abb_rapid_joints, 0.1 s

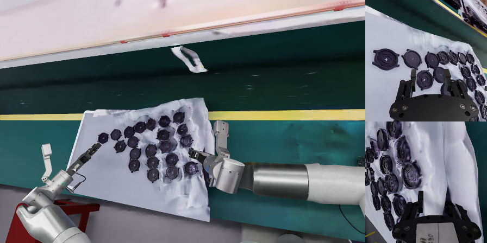R joints 57 -9 -85 -89 128 -17 -58, 328 309 110, 38 64 -67, -2 -72 -70, 31. L joints 34 69 -55 -46 -47 43 -80, 305 693 200, 85 -31 -42, -1 -82 57, 45. Camera 157 -7 945, 30 40 -87, 14 -91 -38
T_ROB_R: MoveAbsJ [56.6,-8.8,-85.0,-88.8,128.0,-16.7,-58.0], vmax, fine, tool0;
T_ROB_R: g_MoveTo 31.0;
T_ROB_L: MoveAbsJ [33.9,68.7,-54.6,-46.4,-46.9,43.5,-79.6], vmax, fine, tool0;
T_ROB_L: g_MoveTo 44.6;

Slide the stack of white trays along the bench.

T_ROB_R: MoveAbsJ [56.5,-5.4,-84.8,-92.5,127.9,-16.8,-58.4], vmax, fine, tool0;
T_ROB_R: g_MoveTo 24.5;
T_ROB_L: g_MoveTo 45.2;
